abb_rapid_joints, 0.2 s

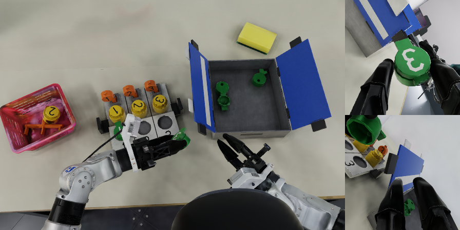R joints -18 -69 48 -28 2 -10 -28, 266 -67 115, 77 64 4, 42 -56 72, 15. L joints -24 43 -7 -6 -87 51 -29, 271 36 115, 32 -94 -6, -52 -23 82, 36. Camera 76 54 682, 41 -2 -91, -4 -100 0
T_ROB_R: MoveAbsJ [-17.8,-69.1,48.3,-27.9,2.3,-10.1,-27.7], vmax, fine, tool0;
T_ROB_R: g_MoveTo 15.3;
T_ROB_L: MoveAbsJ [-24.3,43.0,-6.8,-5.7,-87.1,51.3,-28.6], vmax, fine, tool0;
T_ROB_L: g_MoveTo 35.8;

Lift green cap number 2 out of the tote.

T_ROB_R: MoveAbsJ [-22.1,-74.2,44.7,-31.8,19.2,-2.1,-19.2], vmax, fine, tool0;
T_ROB_R: g_MoveTo 16.2;
T_ROB_L: MoveAbsJ [-20.5,43.1,-3.9,-14.6,-87.7,48.4,-14.7], vmax, fine, tool0;
T_ROB_L: g_MoveTo 0.0;
